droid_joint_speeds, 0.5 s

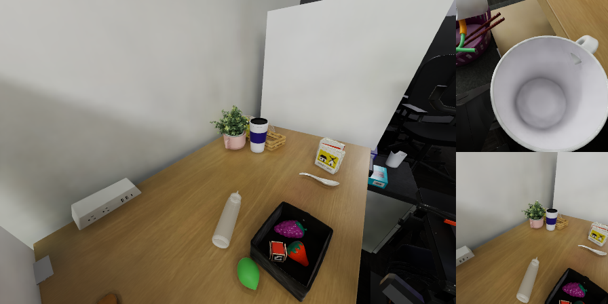R joints 48 110 67 -8 -11 -14, 295 377 258, 27 58 -77, 91 -41 1, 68. Camera 491 538 652, 54 -66 -53, -79 -61 -4

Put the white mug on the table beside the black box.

[-0.58, -0.74, -0.05, -0.70, -0.01, -0.01, 0.33]
